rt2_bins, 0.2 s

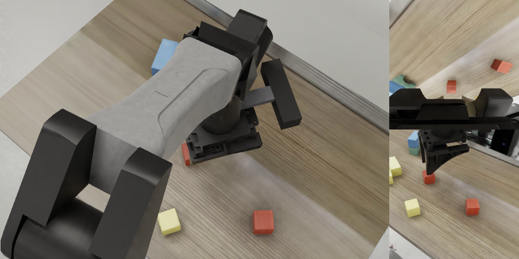R 275 91 61, 8 2 -100, -58 -82 -6, 48. Camera 49 -107 750, 33 28 -90, 64 -77 0

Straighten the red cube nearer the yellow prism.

0 128 128 128 128 128 128 86
